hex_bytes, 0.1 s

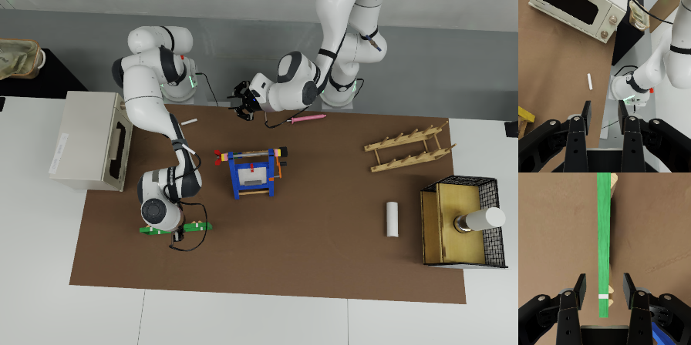R -289 1295 163, 0 100 0, -9 0 100, 48. L -102 1141 582, -74 63 23, -10 -45 89, 36. Camera 1449, 0 96 27, 100 0 0

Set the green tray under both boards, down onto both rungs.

8017FF8638008008007397E87F87F7800800800995
